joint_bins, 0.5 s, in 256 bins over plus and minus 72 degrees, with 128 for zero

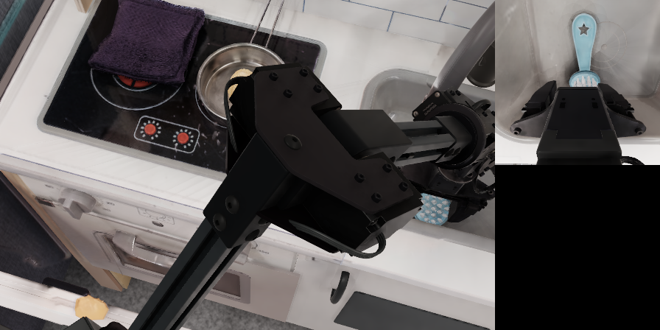R joints -38 36 9 4 48 -43, 282 -218 37, -2 1 -100, 3 -100 -1, 55. Camera -1 -104 659, 39 12 -91, 30 -95 0

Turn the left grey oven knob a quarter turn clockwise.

125 106 145 145 120 121 253
